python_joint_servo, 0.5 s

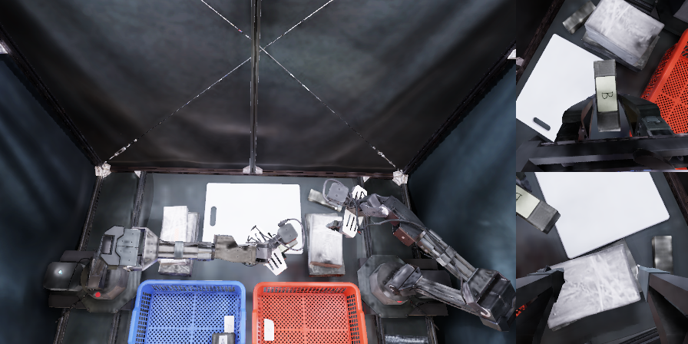R joints -47 -35 36 12 62 -27, 171 -251 238, 18 44 -88, 93 -38 0, 60. L joints 4 26 -10 21 50 -41, 86 -83 132, 29 -42 -86, -83 -56 -1, 41. Camera -211 -1 1255, 46 -2 -89, 1 -100 3
right.servo_j([-0.820, -0.617, 0.629, 0.214, 1.089, -0.470])
right.gripper.move(0.060)
left.servo_j([0.066, 0.446, -0.180, 0.364, 0.874, -0.722])
left.gripper.move(0.041)

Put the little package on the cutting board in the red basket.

left.servo_j([-0.072, 0.501, -0.351, 0.311, 0.956, -0.626])
left.gripper.move(0.000)
